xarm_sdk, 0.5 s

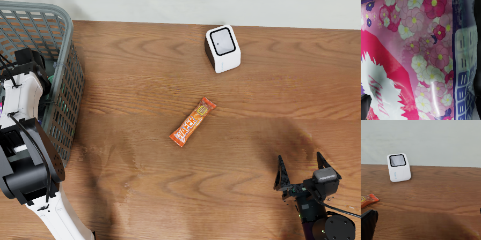R 242 -233 180, 99 10 -6, 11 -99 2, 91. L 377 495 68, -13 52 -85, 21 -82 -53, 90. Camera 69 56 888, 36 0 -93, 2 -100 1
right.set_servo_cartesian([242.2, -232.9, 180.1, 158.3, -86.3, 27.7])
right.set_gripper_position(850)
left.set_servo_cartesian([377.4, 494.9, 67.7, -147.9, -0.1, 14.0])
left.set_gripper_position(841)

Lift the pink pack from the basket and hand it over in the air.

right.set_servo_cartesian([242.2, -232.9, 180.2, 158.1, -86.4, 27.9])
left.set_servo_cartesian([373.1, 504.9, 61.9, -144.6, 0.3, 13.7])
left.set_gripper_position(850)
